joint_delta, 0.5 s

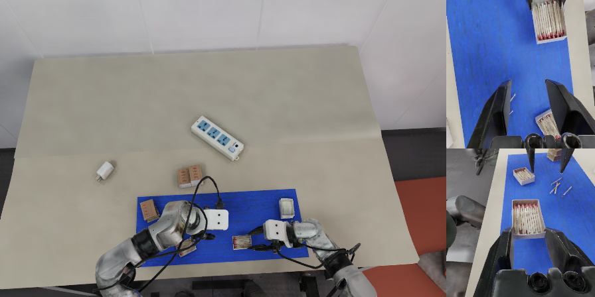R joints -42 -56 57 16 44 -13 61, 252 -66 51, -6 88 -47, 100 6 -1, 32. L joints -66 50 -57 -9 -24 50 -59, 278 36 73, 0 -46 -89, -100 6 -4, 37. Camera 60 19 1020, 44 -1 -90, 0 -100 1

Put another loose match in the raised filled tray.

R500500500500500500500499 L473504435784605156346501
